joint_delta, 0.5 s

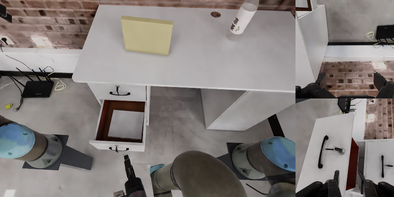R joints 192 -34 114 -193 -153 157, -14 92 -247, 84 36 -41, 39 13 91, 36. L joints 72 -127 111 -103 -81 -16, 373 540 228, 48 1 -87, -2 100 1, 88. Camera -112 -15 560, 49 2 -87, 5 -100 0

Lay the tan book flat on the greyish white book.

R452173587806622583508
